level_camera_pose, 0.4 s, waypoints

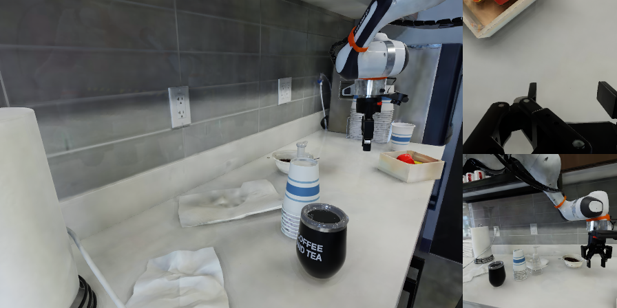R 442 266 858, 3 100 -9, -39 -7 -92, 68. Camera 373, -1 31 95, 100 2 0
R611566465503600491461493408068

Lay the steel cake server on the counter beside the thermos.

R584558460509597477415495448040
